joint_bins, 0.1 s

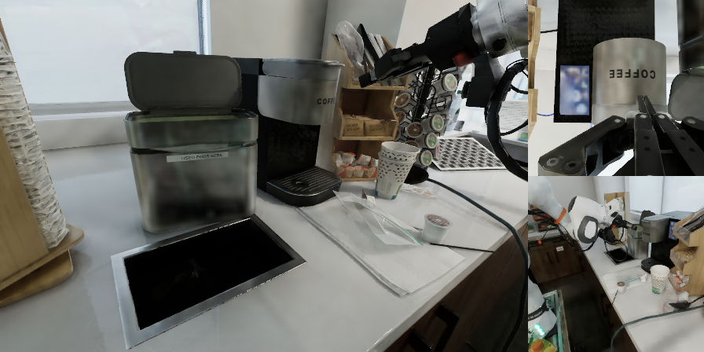R joints -2 -15 4 -156 -9 206 7, 579 50 297, 89 9 -44, -10 100 1, 0. Camera 276 489 319, 74 -53 -41, -57 -82 5

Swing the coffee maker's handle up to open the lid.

128 128 128 128 127 128 128 0
